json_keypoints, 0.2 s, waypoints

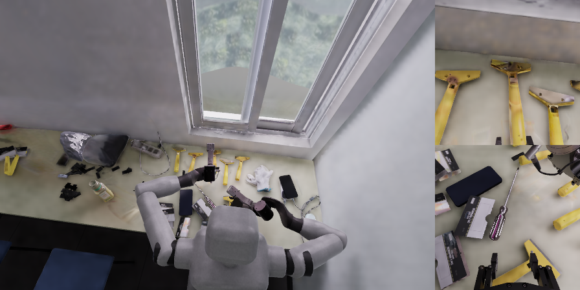R 305 3 126, 35 62 -71, 87 -50 0, 47. L 529 114 76, 55 0 -83, 9 -99 6, 37. Camera -99 48 1328, 54 3 -84, 8 -100 1
{"right": {"points": [262.7, -70.6, 210.8, 275.8, 19.8, 126.1, 334.0, -13.4, 126.1]}, "left": {"points": [462.9, 114.5, 176.3, 531.4, 85.6, 77.8, 526.5, 142.5, 74.3]}}

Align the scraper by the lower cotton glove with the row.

{"right": {"points": [262.6, -70.8, 210.5, 275.6, 19.7, 125.8, 334.0, -13.5, 125.8]}, "left": {"points": [428.7, 145.1, 209.7, 498.9, 113.8, 113.0, 497.0, 171.9, 110.3]}}
